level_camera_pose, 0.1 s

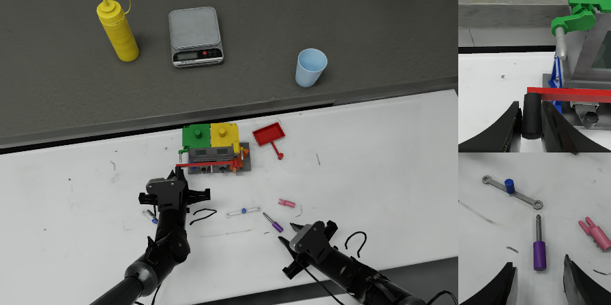R 147 745 94, -49 70 52, 74 1 68, 35. L -127 698 228, -5 50 86, 100 0 6, 13. Camera 794, 0 92 38, 100 0 0
R537686273451570552574501568035 L468674307495550586600500506013

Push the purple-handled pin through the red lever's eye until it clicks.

R534689276450569552573500569033 L468674307495550586600500506000
